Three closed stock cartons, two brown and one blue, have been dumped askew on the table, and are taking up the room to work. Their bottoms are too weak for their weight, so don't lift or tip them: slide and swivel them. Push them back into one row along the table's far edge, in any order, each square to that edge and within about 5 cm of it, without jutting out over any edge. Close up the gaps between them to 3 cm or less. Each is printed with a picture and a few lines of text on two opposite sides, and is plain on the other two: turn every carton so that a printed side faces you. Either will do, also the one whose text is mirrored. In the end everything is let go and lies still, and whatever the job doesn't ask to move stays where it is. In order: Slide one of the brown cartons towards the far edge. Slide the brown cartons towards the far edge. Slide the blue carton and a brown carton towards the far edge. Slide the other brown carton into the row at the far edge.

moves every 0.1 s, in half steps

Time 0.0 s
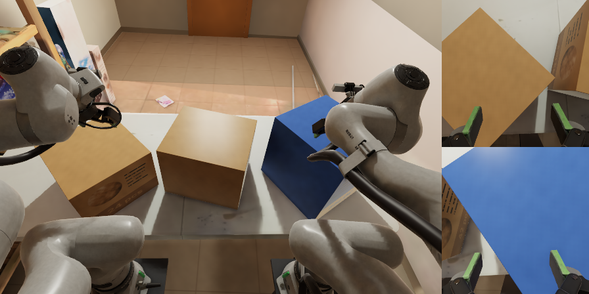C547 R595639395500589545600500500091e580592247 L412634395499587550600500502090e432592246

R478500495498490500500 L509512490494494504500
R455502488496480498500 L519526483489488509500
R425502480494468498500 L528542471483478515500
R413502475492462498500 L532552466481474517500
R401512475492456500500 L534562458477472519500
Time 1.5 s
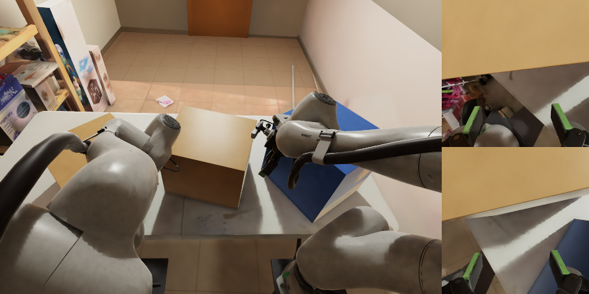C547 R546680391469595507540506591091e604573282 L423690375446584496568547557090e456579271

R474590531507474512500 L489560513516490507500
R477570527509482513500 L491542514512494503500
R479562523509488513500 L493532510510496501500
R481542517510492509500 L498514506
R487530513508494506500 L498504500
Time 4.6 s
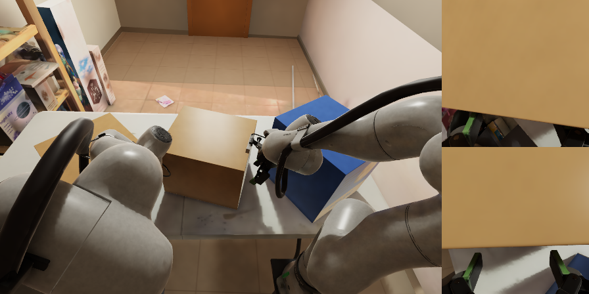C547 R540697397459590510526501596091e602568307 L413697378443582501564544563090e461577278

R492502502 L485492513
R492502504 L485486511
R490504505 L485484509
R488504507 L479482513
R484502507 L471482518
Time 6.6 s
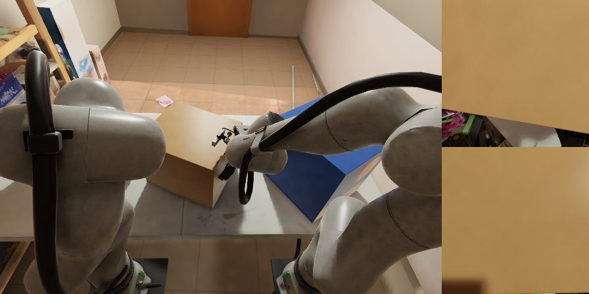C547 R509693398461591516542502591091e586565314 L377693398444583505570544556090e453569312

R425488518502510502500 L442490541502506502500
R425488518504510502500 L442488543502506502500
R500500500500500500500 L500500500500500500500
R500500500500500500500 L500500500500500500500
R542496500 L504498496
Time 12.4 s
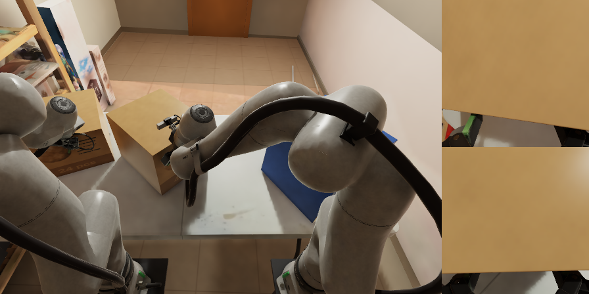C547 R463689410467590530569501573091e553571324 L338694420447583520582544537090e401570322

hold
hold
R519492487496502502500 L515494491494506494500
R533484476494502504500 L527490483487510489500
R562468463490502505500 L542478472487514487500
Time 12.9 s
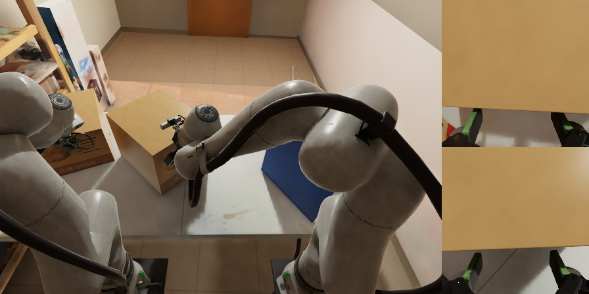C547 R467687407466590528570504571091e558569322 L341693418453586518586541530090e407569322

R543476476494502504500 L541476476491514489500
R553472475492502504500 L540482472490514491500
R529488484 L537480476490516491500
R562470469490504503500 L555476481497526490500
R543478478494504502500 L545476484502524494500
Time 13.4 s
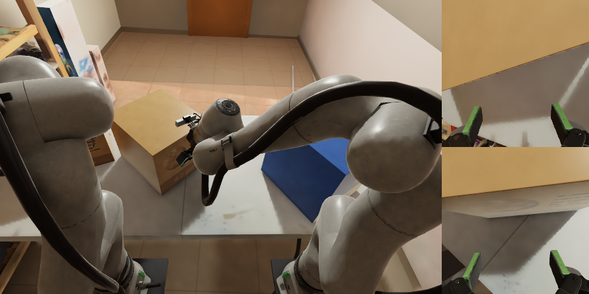C547 R480680401464591522572512569091e575566318 L353687413463591519593535511090e431566322

R568466466490502503500 L565476478504532492500
R582460456484506505500 L579478488506544492500
R607446446480508505500 L598476497509554488500
R609442444482508505500 L598488507505554486500
R601450445482508505500 L587500519501550484500
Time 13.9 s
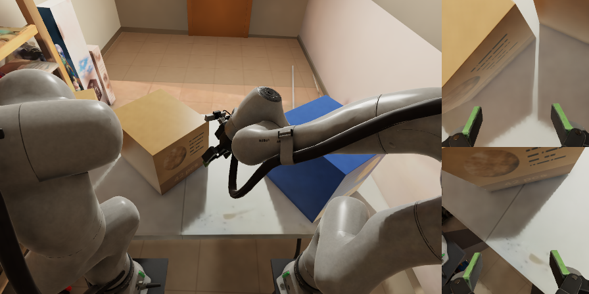C547 R503669389461591510575525561091e605570303 L374683413483593534592527471090e437565309

R597454445482508505500 L582512537499548486500
R601450443484508505500 L586522545501548486500
R601450441484508505500 L575534548509544490500
R599452439486508507500 L561536549514538495500
R599456439486508507500 L544534540520526499500
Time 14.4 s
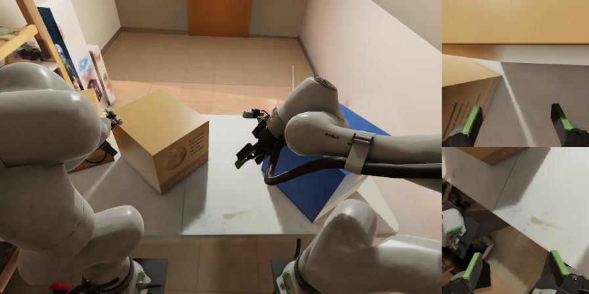C547 R529656374456590499578539549091e627588277 L394691424506591541575524438090e428565314

R602460437488510507500 L536526536520520501500
R604466436487510509500 L521516523518514501500
R602468433489510509500 L515512517512508501500
R604480434493510512500 L503502510508504500500
R604488436495512512500 L502500504
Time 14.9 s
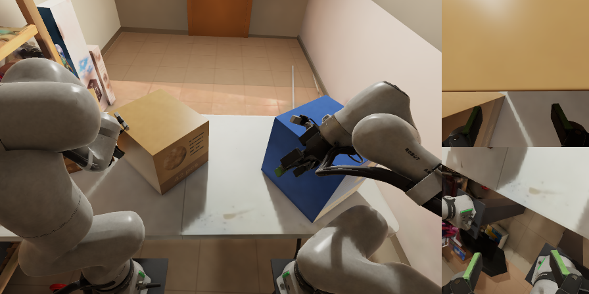C547 R556648357447584495578551537091e626615249 L399695429510586551568531434090e426566321

R608504436497514516500
R607512440501514518500
R607528448505514520500e370560421
R607540454505514520500e363524440
R608558472507516520500
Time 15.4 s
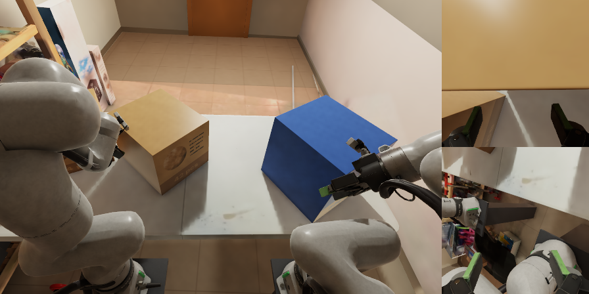C547 R584654344433574506572564527091e603633230 L399694429509586551569531434090e426566321

R603564486511514523500
R593572513511512525500e492464506
R593576529509510525500e525436517
R588582543509510521500
R579580550511510521500
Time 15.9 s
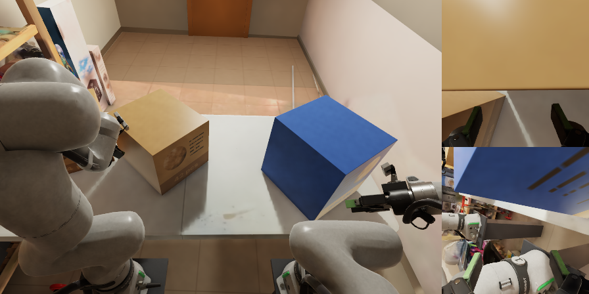C547 R607673349420556521560576526091e602626232 L399694429509586551569531434090e426566321

R571580562511510521500
R571582564509508521500
R561572561507508518500
R553566557507506516500
R542552546507504512500
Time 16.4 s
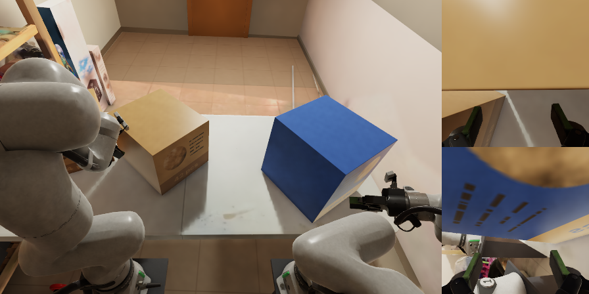C547 R622693365413539531548584527091e626634241 L399694429509586551569531434090e426566321

R536542538505504510500e552526535
R527530527504502508500e537510528
R519518521502502506500
R509506511
R504500500
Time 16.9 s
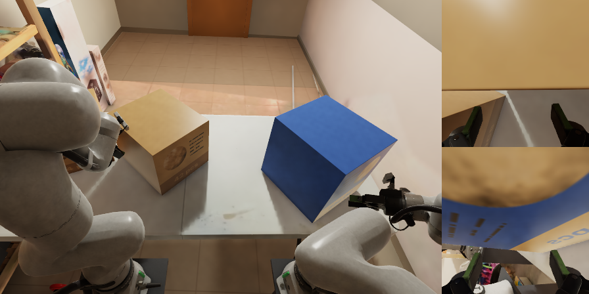C547 R627699370412534533543586528091e634638247 L399694429509586551569531434090e426566321

R500496496
R502496498
R502496500
R502496500
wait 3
R496516506 L518502509
R489536513 L535504518
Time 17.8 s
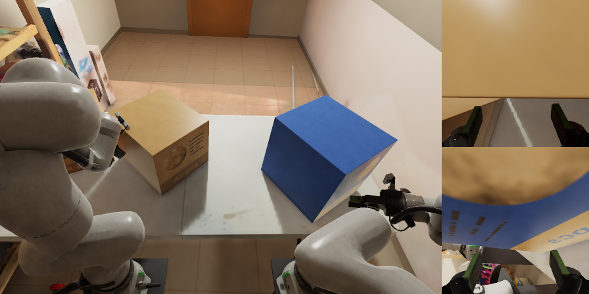C547 R627701370412534533543586528091e634638247 L401694429510586551568531434090e426566321

R487542519 L535502522
R489532519 L521500521
R493518514e513490513 L511492515
R493516512e511484513 L511488513
R489510515 L515486517
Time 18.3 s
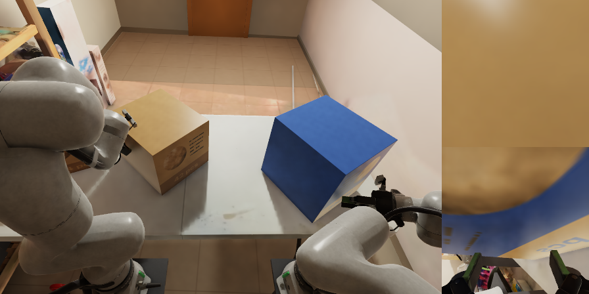C547 R624707374412534533543586528091e637639250 L405694432509586550569531434090e427566323

R489504519 L519482523500502498500
R487496519 L522482533502506498500
R487488519 L526482541502508496500
R481486523502502500500 L528486546502508496500
R470482530502504500500e502486504 L529486548500508496500
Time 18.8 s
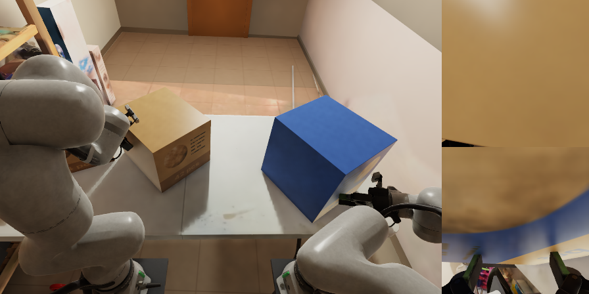C547 R622707377412534533544585528091e639639251 L407692437510586550566532432090e426566324

R458480540502508502500e500486502 L531486548500510496500
R452480543502508502500 L532486546502510496500
R451480545502510502500 L532488546502510496500
R451480547502510502500 L534490546502510496500
R447480549502510502500 L535490550500510496500
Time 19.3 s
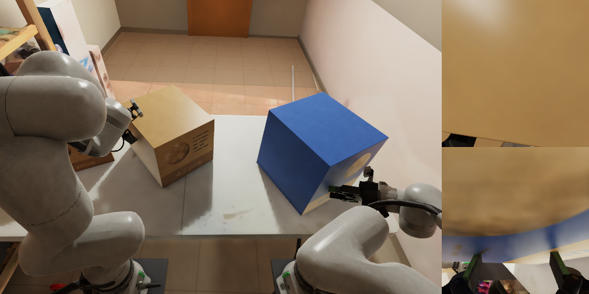C547 R613704384415535539546585524091e638636251 L411690447515586549559531426090e425567329

R447480551502510502500 L537492550500510496500
R449482551504510500500 L536494546500510496500
R500500500500500500500 L500500500500500500500
R500500500500500500500 L500500500500500500500
R505498512 L497500490
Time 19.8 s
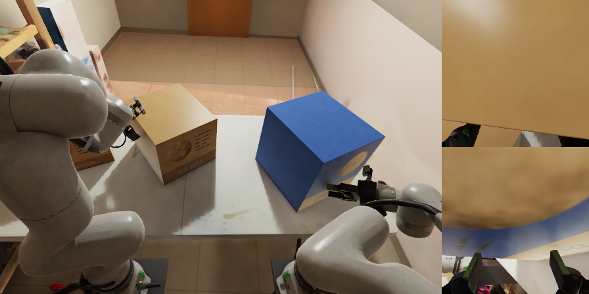C547 R612703386416534541546586523091e638636250 L413689450517586548557531424090e425568331

R498500506
R506502494 L494504498
hold
hold
hold
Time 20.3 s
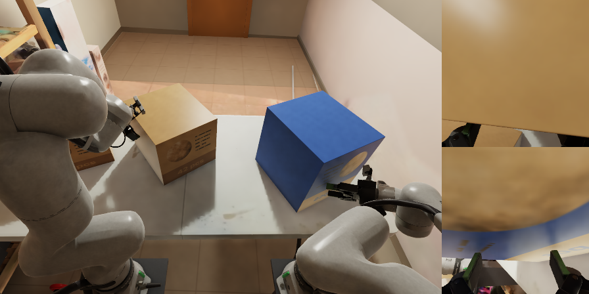C547 R612703385416534541546586523091e637637250 L413690450517586548557531424090e425568331

hold
hold
hold
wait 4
R502510496 L496510500502502498500
R505520490500502500500 L492520502502502496500
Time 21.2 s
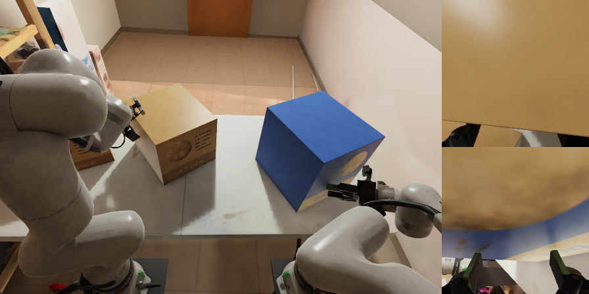C547 R613704385416535542547586523091e637637250 L412691450518586548556531423090e424569332

R504526492502504500500 L494526506502502494500
R502526498 L501524512504504496500
R496510508 L507508510
R493498516 L512498509
R493490518 L514486507
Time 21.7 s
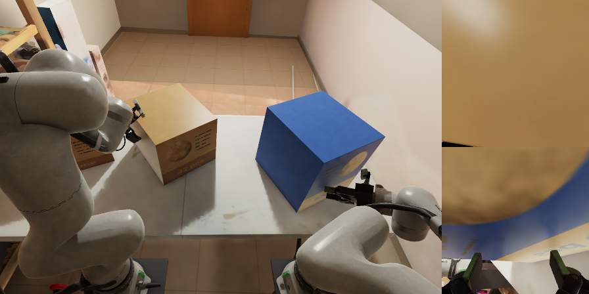C547 R612708386417535543547585523091e638638250 L413694452521584550556531423090e423570336

R493488516 L512486505
R491488516500502502500 L516486509
R491490516 L519484513
R485488521 L525484519500504498500
R479486525502504502500 L529484526500506496500
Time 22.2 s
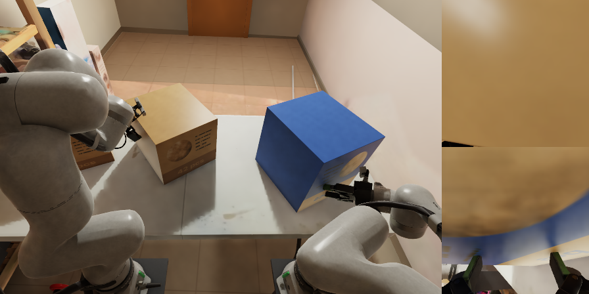C547 R611707387417535544547585522091e638638251 L414693454521585549554531422090e423570336

R472484531502506502500 L530486530500506496500
R470484534502506502500e511494513 L531488528502506498500
R472484535e513494517 L532488530502506498500
R472486535500504502500 L536486530500508496500
R472484537502506502500 L538486534500508496500
